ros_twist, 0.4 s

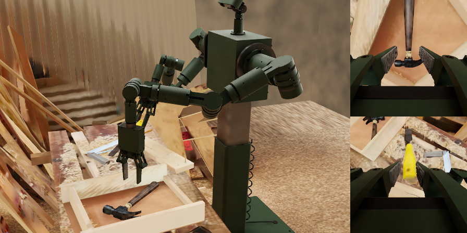R 469 -58 179, 46 37 -81, 59 -80 -3, 34. L 614 347 125, 2 0 -100, -67 75 -1, 51. Camera 941 1742 896, -32 -88 -34, -94 34 0

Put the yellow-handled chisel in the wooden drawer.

right_twist: {linear: {x: -0.014, y: 0.145, z: -0.029}, angular: {x: 0.26, y: -0.35, z: 0.30}}
right_gripper: {position: 0.000}
left_twist: {linear: {x: -0.079, y: -0.171, z: 0.133}, angular: {x: 0.00, y: 0.03, z: 0.09}}
left_gripper: {position: 0.052}
